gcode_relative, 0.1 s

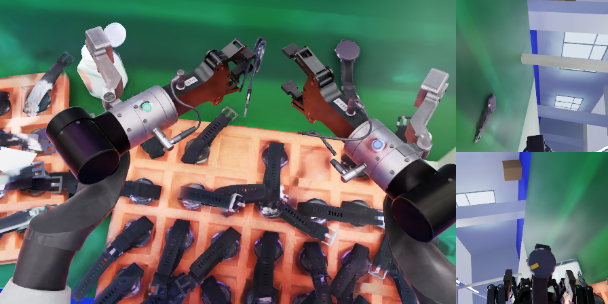R 498 -60 200, 75 61 -25, -24 -9 -97, 63. L 520 11 181, 67 -72 -20, 22 -7 97, 19. Camera 155 7 769, 36 2 -93, 8 -100 0

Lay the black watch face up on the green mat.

T1 G91 G1 X-1.3 Y0.5 Z-0.3 A0.3 B-0.1 C0.0 S63.9
T2 G91 G1 X0.0 Y0.0 Z0.0 A-0.7 B0.0 C0.1 S0.0
